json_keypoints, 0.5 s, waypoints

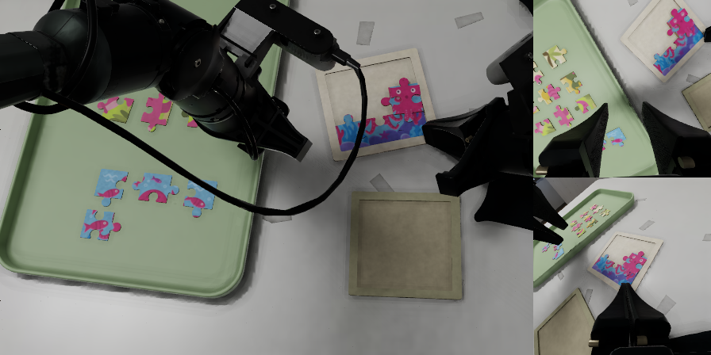R 321 -55 14, 35 75 -56, 70 -61 -37, 0. L 312 123 60, 20 -12 -97, -55 -83 -1, 44. Camera 1 0 709, 36 15 -92, 6 -99 -14
{"right": {"points": [278.8, -144.9, 81.9, 314.2, -49.0, 18.2, 328.2, -61.2, 10.8]}, "left": {"points": [287.6, 137.3, 177.0, 294.2, 96.0, 60.0, 329.7, 149.7, 60.8]}}

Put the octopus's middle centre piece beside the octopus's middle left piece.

{"right": {"points": [277.9, -144.5, 82.5, 312.2, -49.9, 16.4, 326.0, -62.3, 8.9]}, "left": {"points": [361.8, -16.9, 167.7, 394.7, -41.3, 50.4, 386.3, 22.8, 52.5]}}
